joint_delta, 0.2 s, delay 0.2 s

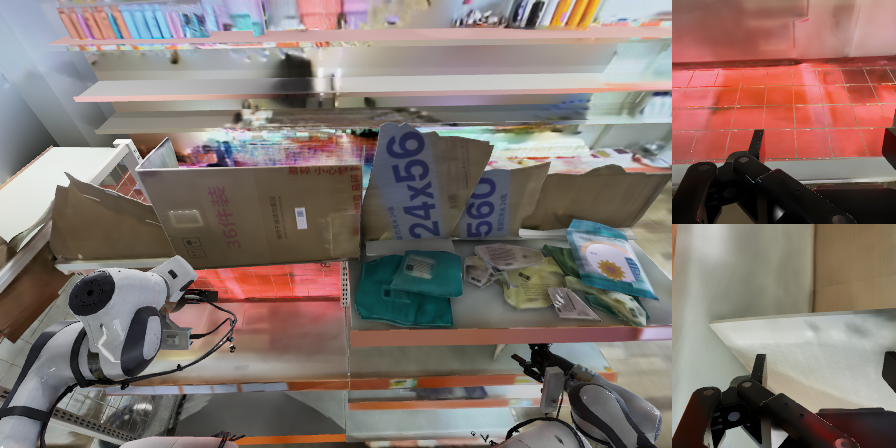R joints 22 -74 -112 -162 -36 155 16, 340 -550 108, 76 45 -47, 49 8 87, 88. L joints 0 -64 10 -160 6 126 2, 349 400 391, 49 -1 -87, 1 100 0, 88. Camera -57 33 1085, 70 0 -72, 0 -100 0

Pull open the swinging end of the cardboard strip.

R510487485514491536497457
